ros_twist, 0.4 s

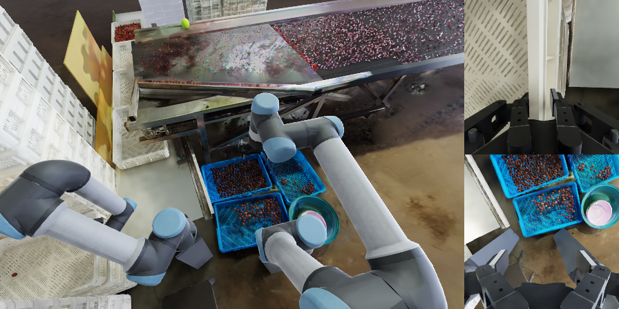R 250 -55 628, 3 0 -100, -3 -100 0, 85. L -37 745 148, -10 26 -96, 36 -89 -28, 20. Camera -191 16 1292, 56 3 -83, 5 -100 0

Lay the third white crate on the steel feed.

right_twist: {linear: {x: 0.000, y: 0.000, z: 0.000}, angular: {x: 0.00, y: 0.00, z: 0.00}}
right_gripper: {position: 0.085}
left_twist: {linear: {x: -0.001, y: -0.001, z: 0.002}, angular: {x: 0.00, y: 0.00, z: 0.00}}
left_gripper: {position: 0.000}
